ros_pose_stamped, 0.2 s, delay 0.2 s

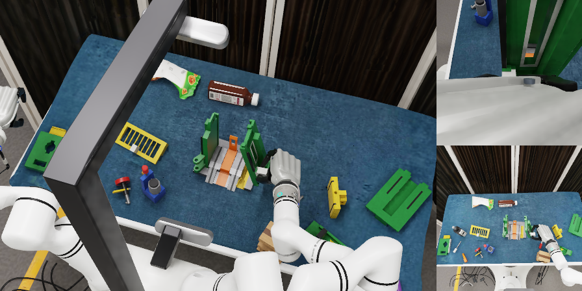R 393 -134 166, 5 73 -69, 100 -1 5, 17, tips -14 81 138, -25 116 136, -27 81 80, -45 84 77, -63 89 72. L 316 493 271, 45 -11 -89, 88 20 43, 42, tips 11 73 141, 25 131 141, 30 85 81, 49 88 78, 67 93 74. Camera -295 -242 1502, 47 16 -87, 31 -95 0
right_pose: {position: {x: 0.3931, y: -0.1337, z: 0.1664}, orientation: {x: -0.646, y: -0.653, z: -0.298, w: 0.261}}
right_gripper: {position: 0.0175}
right_thumb: {thumb_x: -0.0136, thumb_y: 0.0811, thumb_z: 0.1375}
right_index: {index_x: -0.0252, index_y: 0.1163, index_z: 0.1363}
right_middle: {middle_x: -0.0272, middle_y: 0.0806, middle_z: 0.0803}
right_ring: {ring_x: -0.0452, ring_y: 0.0841, ring_z: 0.0769}
right_little: {little_x: -0.0632, little_y: 0.0886, little_z: 0.0718}
left_pose: {position: {x: 0.3156, y: 0.4930, z: 0.2708}, orientation: {x: 0.624, y: 0.744, z: 0.108, w: 0.213}}
left_gripper: {position: 0.0417}
left_thumb: {thumb_x: 0.0115, thumb_y: 0.0733, thumb_z: 0.1413}
left_index: {index_x: 0.0248, index_y: 0.1309, index_z: 0.1407}
left_middle: {middle_x: 0.0304, middle_y: 0.0853, middle_z: 0.0811}
left_ring: {ring_x: 0.0488, ring_y: 0.0884, ring_z: 0.0784}
left_little: {little_x: 0.0665, little_y: 0.0932, little_z: 0.0740}

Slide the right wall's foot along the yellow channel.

right_pose: {position: {x: 0.3722, y: -0.1110, z: 0.1390}, orientation: {x: -0.636, y: -0.615, z: -0.340, w: 0.318}}
right_gripper: {position: 0.0000}
right_index: {index_x: -0.0251, index_y: 0.1158, index_z: 0.1361}
left_pose: {position: {x: 0.3155, y: 0.4929, z: 0.2708}, orientation: {x: 0.624, y: 0.744, z: 0.107, w: 0.213}}
left_gripper: {position: 0.0473}
left_thumb: {thumb_x: 0.0115, thumb_y: 0.0735, thumb_z: 0.1412}
left_index: {index_x: 0.0248, index_y: 0.1308, index_z: 0.1407}
